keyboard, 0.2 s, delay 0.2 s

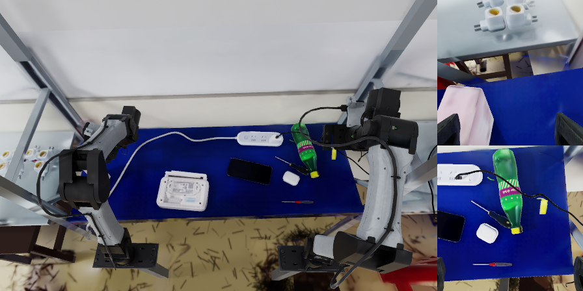R 342 653 404, 0 88 48, 100 2 -2, 98. L -453 832 480, -83 56 3, 9 8 99, 71. Camera 972, -1 86 51, 100 1 0

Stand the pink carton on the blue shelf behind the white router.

L> d6 f1 s13 e1 x1
